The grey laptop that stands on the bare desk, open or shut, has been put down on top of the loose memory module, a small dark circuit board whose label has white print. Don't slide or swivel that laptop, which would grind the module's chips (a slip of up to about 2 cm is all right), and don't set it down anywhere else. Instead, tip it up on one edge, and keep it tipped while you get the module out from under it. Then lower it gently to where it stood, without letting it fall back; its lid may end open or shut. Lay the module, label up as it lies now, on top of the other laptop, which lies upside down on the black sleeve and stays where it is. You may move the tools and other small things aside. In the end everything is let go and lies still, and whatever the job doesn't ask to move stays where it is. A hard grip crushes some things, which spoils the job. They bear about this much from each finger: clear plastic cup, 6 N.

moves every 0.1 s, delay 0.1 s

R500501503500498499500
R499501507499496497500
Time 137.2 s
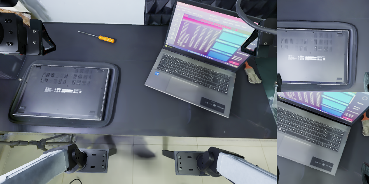C568 R577563304503589546600499496098 L436564306503590544600499497098

R499503516499491494500
R499504524498487491500
R498502532499482488500
R498498537501480485500
R498497539501478484500
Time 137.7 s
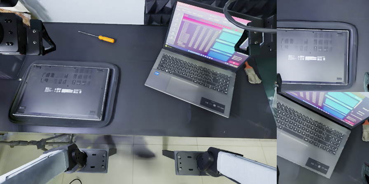C568 R576567310503591541599493508098 L436564306503590544600499497098

R498498539501478484500
R499499539501477484495
R499500538500477484495
R498499538500477483495
R498498539500477483500
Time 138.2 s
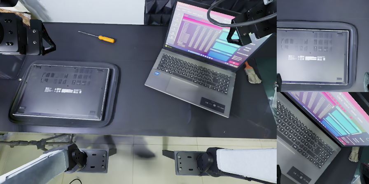C568 R576569324507592540591478534094 L436564306503590544600499497098

R497500538500477484500
R498500537499477484500
R498502537499477484500
R497502537499476484500
R496503535498476484495
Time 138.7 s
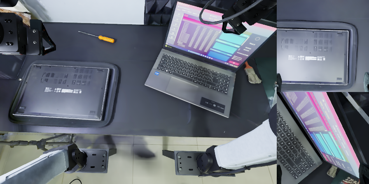C568 R575570338512591540576465555092 L436564306503590544600499497098

R496503535497476484495
R496503534497477483500
R496506532495477483500
R498519526495481486500
R500531521495485490500
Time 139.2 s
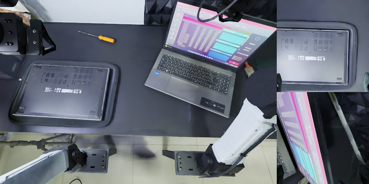C568 R574572355518588544548454574088 L436564306503590544600499497098

R501530512495490493500
R502529514500494495500
R503527517504497497500
R503522513503498498500
R500506507507499498500
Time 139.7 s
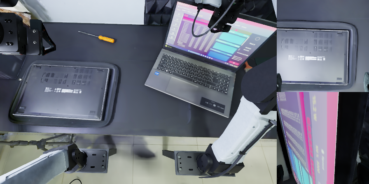C568 R574589358519591536537459583088 L436564306503590544600499497098

R498492502510499498500
R493490488510499498500
R490482481511499497500
R485478475513499497500
R481477471513499497500
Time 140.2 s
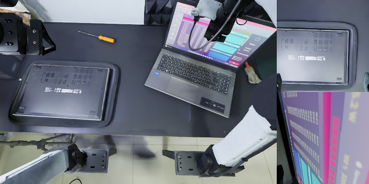C568 R574593354521589540536455582088 L436564306503590544600499497098

R479482464511500497500
R477486461510500498500
R482490471508500499500
R483495471507500499500
R482499470508500499500
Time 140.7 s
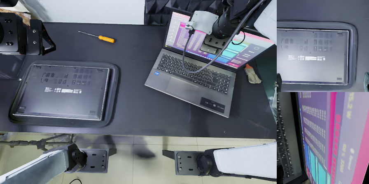C568 R568590340525583550533444576088 L436564306503590544600499497098

R484502472506500499500
R483506468505500499500
R482509469505500500500
R485508473504500500500
R484512471503499500500
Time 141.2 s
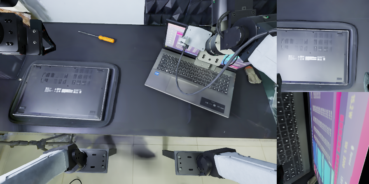C568 R563592330528578555531438572088 L436564306503590544600499497098

R484515471504500500500
R485514475504500500500
R485518473503500500500
R485519474504500501500
R487517478504500501500
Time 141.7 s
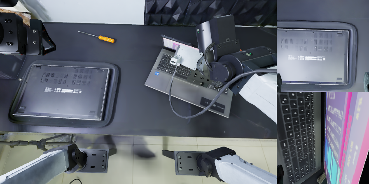C568 R558598319529576558529435570088 L436564306503590544600499497098

R486520476504500501500
R486522478506501501500
R489517482505501501500
R490518483504501501500
R491518486506502502500
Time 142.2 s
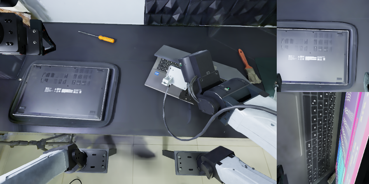C568 R553608308530574561526432569088 L436564306503590544600499497098

R492514488505501501500
R493517488504501501500
R494514491505502502500
R495514492505502502500
R495514492504501501500
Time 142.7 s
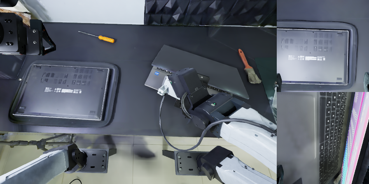C568 R551616303531571564526430566088 L436564306503590544600499497098

R496510495504502501500
R497509496504502501500
R497509496503502501500
R498509496
R498510496
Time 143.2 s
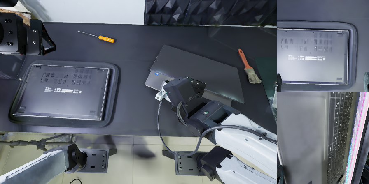C568 R550620301531569566527428564088 L436564306503590544600499497098

R498510496
R498509496
R499507497
R499504498
R499503499
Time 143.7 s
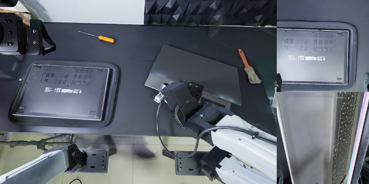C568 R549623300531569566527427563088 L436564306503590544600499497098

R499502499
R500502498
R500502498
R500502499
hold
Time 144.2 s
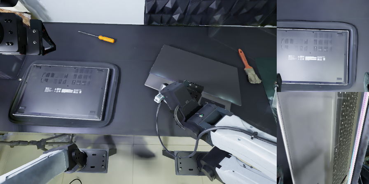C568 R549623300531568566527427563088 L436564306503590544600499497098

hold
hold
hold
R499506497502500499493
R499512495504500498493
R500516497505500497486
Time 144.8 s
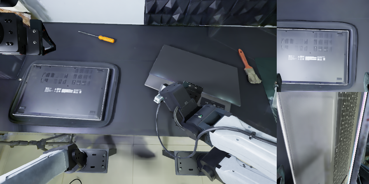C568 R549624300531568567528427562085 L436564306503590544600499497098

R501514503506501498486
R502509510508501499486
R502505514510501499488
R502502515508501500486
R501501514506500500487
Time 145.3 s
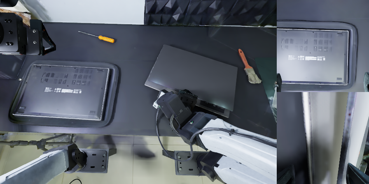C568 R549631299534563570524422558059 L436564306503590544600499497098

R501501510503500500486
R500501506502499500487
R499499504501499500486
R499501503500499501486
R499502501498498501486
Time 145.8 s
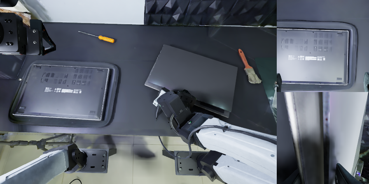C568 R550631301535558573524419553036 L436564306503590544600499497098

R499502501497498501486
R499500501496498501493
R500498501496499501493
R500495501494499502493
R500491502493499502490
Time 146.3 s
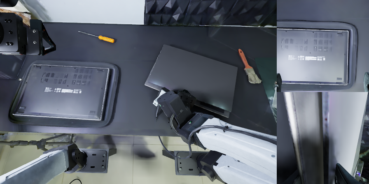C568 R550631301535559573524419553036 L436564306503590544600499497098

R500488502491499503490
R500486503490499503490
R501484503489499504490
R500483503489498504490
R500482503489498504490
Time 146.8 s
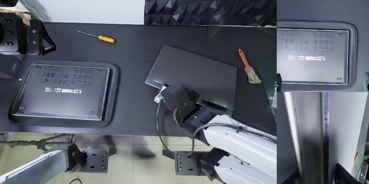C568 R550628302533565569527424559036 L436564306503590544600499497098

R500482503489498504490
R500482503489498504490
R500481503490498504490
R500480504490498504490
R500479504490498503490
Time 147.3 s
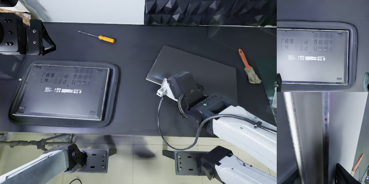C568 R551622304529574560531433568036 L436564306503590544600499497098

R500477505490498503490 L506504501501502500500
R500476505490498502490 L512508501501504499500
R499477505491498502490 L522516502503507499493
R499477504492498502490 L531519502506509498493
R499479504493498502490 L533518503507509498500
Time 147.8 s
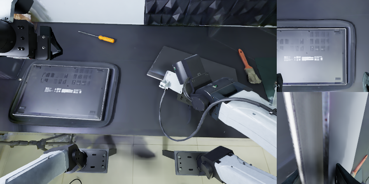C568 R552617306527582551533443575035 L440569306506590543600498492094

R499479504494498502490 L533516507509509497494
R499478504495498502490 L534515510510510497494
R500477504495498502490 L536518511510510496500
R500479503496498502490 L526510509508507497500
R500478504496498502490 L526509510509507496493
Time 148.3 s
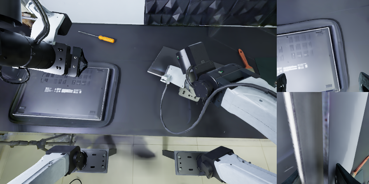C568 R552614307526586545534449579035 L454580305514588545597497476087

R500477504496498503490 L530511510509508496493
R501475505495498503490 L537518508509510496500
R501478504496498502490 L529511507507508496500
R501478504497498502490 L527509510509507496494
R501478505496498503490 L529509511510507495494
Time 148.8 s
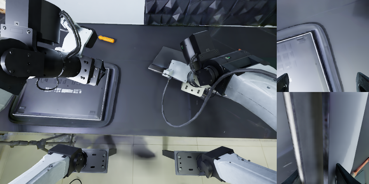C568 R553611309524589540535454582035 L465588307522585548593496464079

R502476506496498503490 L537517509509510495500
R501478505497498503490 L528510508507507496500
R501478505497498502490 L528508510508507495493
R501477505497498503490 L531511512509508495493
R502476506496498503490 L538520510508510495500
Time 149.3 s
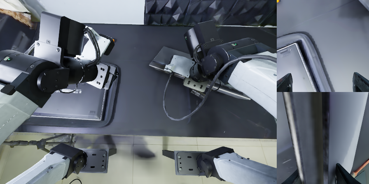C568 R553608310522591535536459584035 L475595308529582550589496454072

R501478505497498503490 L530515508506508496500
R501478505497498503490 L530512510507508496494
R502478506497498503490 L533511511509509495494
R502477506496498503490 L539518510508511495500
R501479505498498503490 L530514508506508496500
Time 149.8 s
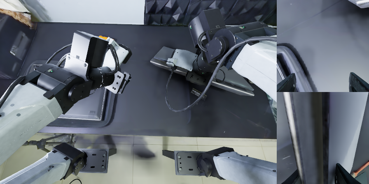C568 R554605313520594529537465586035 L487605309538578550581497442064

R502479505498499503490 L531512510507508495494
R502479506497499503490 L534511510509510494494
R502477507497499503490 L539516508508512495500
R503476508496499504490 L538517506508512495500
R503476508496498504490 L535512508508511495500
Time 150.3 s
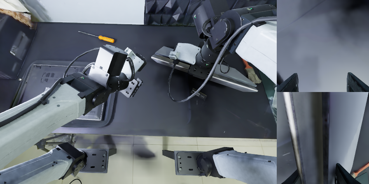C568 R555602315518596523537471588035 L499615310546575548574498433058

R503477507497498503490 L528505508508509494500
R503478508497498504490 L523501507507507495495
R504477509496499504490 L519500505506506496495
R504476511495499504490 L514499503504505497500
R504477510496499504490 L509500501503504498500
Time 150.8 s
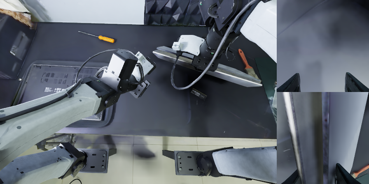C568 R556599318515598516538480590035 L507618312552571548568500427054

R504479508497498504490 L506499500502503498500
R504481506498498503490 L505499500501503498500
R504481506498498503490 L505500499501503498500
R503482505499498503490 L504500499
R503483505499498503490 L503501499
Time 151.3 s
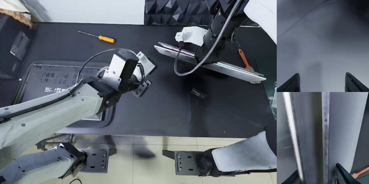C568 R557596321513599510539486591035 L508618312553570548567500426054

R503484504500498503490 L502501499
R503484504500498503490
R502484504500498503490
R502485503
R502486502
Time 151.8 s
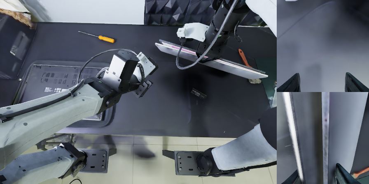C568 R558594322511599506539490591035 L509618312555568548565500424054

R501487501502498502490
R501487502502498502490
R501487502502498502490
R501488502503498502490
R501489500503498501490
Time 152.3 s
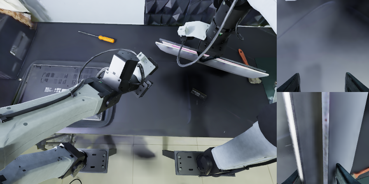C568 R558594323510599505539491591035 L509618312555568548565500424054

R500490500503499500490
R500490500503499500490
R500491500503499500490
R500491500503499500490
R499492500
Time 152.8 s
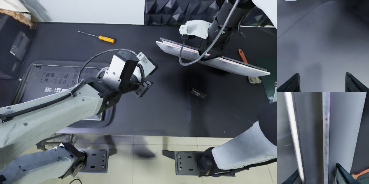C568 R558593323509599506539491592035 L509618312555568548565500424054

R499493500
R500494500
R500494500
R500494500
R500494500
R500495500
R500496500
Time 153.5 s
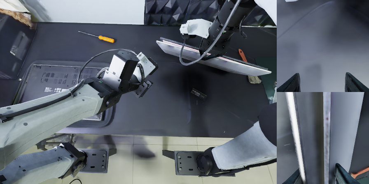C568 R558592323509599506538490592034 L509618312555568548565500424054

R500498500
hold
hold
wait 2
L506502498500499500500
R500501500 L513503496500498500500
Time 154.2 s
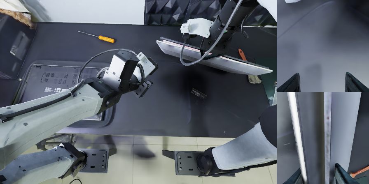C568 R558592323509599507537490592033 L509618312555568548565500424054

R500502500 L531507492500495500508
R500502501 L544508490500492500508
R501503501 L558507491502488499513
R501503501 L565501496504485497509
R501504501 L569497500506482495513
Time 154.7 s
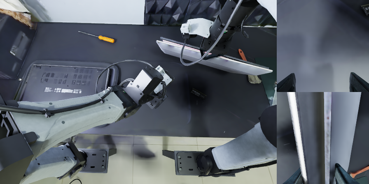C568 R558592323509599507537490592033 L524627303551574544565500424067

R501504502 L568498500505481494509
R501504502 L563498500505480494512
R501504502 L558499499504481495507
R501504502 L546500500503483497508
R501504502 L536501500502485498505
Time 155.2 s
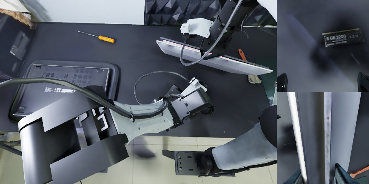C568 R558592323509599507537490592033 L551630297548571552573501432084

R501504502 L520501502502487500500
R501504502 L511500504502489500500
R500504502 L503498506502492501500
R500504502 L500497506502494500500
R500504502 L500496506502495500500
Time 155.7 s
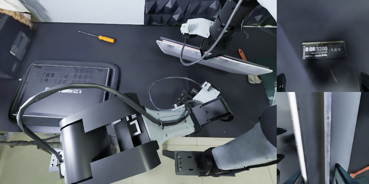C568 R558592323509599507537490592033 L561632295543570557580500440088

R500504502 L500496506502496500500
R500504501 L501496505502497500500
R500503501 L501496505502497500500
R500504501 L501496504
R500503501 L501498503
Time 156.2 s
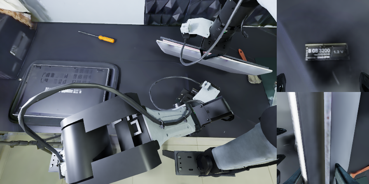C568 R558592323509599508538489592033 L561631296541569559582501442088

R500503500
R500503500
R500503500
R500503500
R500503500
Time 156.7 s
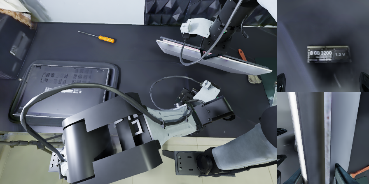C568 R558592323509599508538489592033 L561631297540569561582501443088

R500503500
R500503500
R500503500
R500503500 L507504505
R500503500 L514508512
R500503500 L520511517
R500502500 L520513519
R500502500 L513512517
R500502500 L507510515
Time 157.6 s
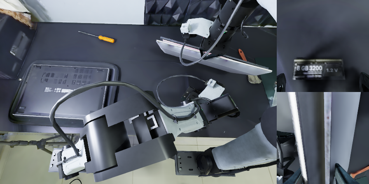C568 R558592323509599508538489592033 L569634301541568561583501444088

R500502500 L503509509
R500502500 L502507505
R500502500 L501506503499502501493
R500502500 L501505503499502500493
R500502500 L501505502499501500486
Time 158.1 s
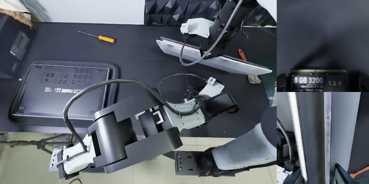C568 R558592323509599508538489592033 L570637303540568562583502444084

R500502500 L500505502499501500486
R500502500 L499505502499501501486
L499505502499501501490
L497500499499501501492
L494495496499501501493
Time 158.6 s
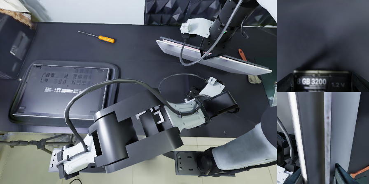C568 R558592323509599508538489592033 L570637303540568562583501444068

L481488496499501501493
L468482496
L467481497
L466477502
L471474504
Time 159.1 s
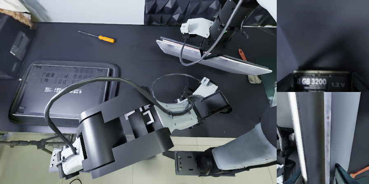C568 R558592323509599508538489592033 L562636303538570561583503444068

L471474503500502497490
L480473503501502496490
L486474503501502495490
L489477501502502495490
L488480500501502496490
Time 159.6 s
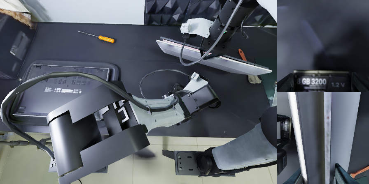C568 R558592323509599508538489592033 L552632304537571560583503445068

L489481501501502496490
L491480502502502496490
L493481501502501496490
L494482500502501496490
L493482500502501496490
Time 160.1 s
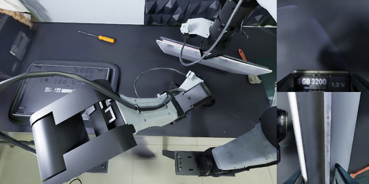C568 R558592323509599508538489592033 L548631305537571560583504444068

L493482501501501496490
L495482501501501496490
L498483501502501495490
L499485499502501496490
L499486499501501496490
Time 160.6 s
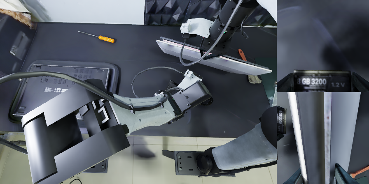C568 R558592323509599508538489592033 L546630305537571560583503444068

L499485499501501496490
L500486500501501496490
L500492501
L500498501
L499502500
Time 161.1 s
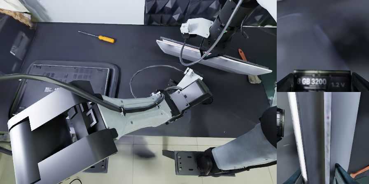C568 R558592323509599508538489592033 L546625305541569560583500444068

L499503499
hold
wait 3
R499502498501500499490 L494501500
R498504496 L488500500
R498506493503500498490 L473499499500498501490
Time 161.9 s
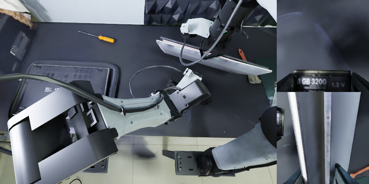C568 R558592323509599508538489592033 L546626305541569560582500443068

R497507491505500498490 L464494500
R498507491505501498490 L467491500502498499490
R498507491505501498490 L467491501502498498490
R498507490505500498490 L466493501501498498490
R498508488506500497490 L461495499
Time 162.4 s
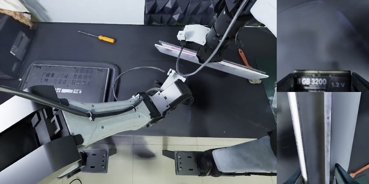C568 R557594321512598514538482591033 L530626304538570561584502446068

R499505491504500498490 L473494500
R499505490504500498490 L475494500501499499490
R498505489505500498490 L472495499
R497507486506500498490 L461497498501498500490
R498502487504500499490 L471497499
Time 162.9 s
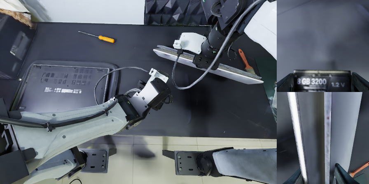C568 R556597319515597521538475589033 L518625304536569562586501449068

R499502488504500499490 L474496499
R498503487504500499490 L471498499500500499490
R498505484505500498490 L461499498
R499502486504500499490 L473498498500500500490
R499502486504500499490 L475499497499501501490
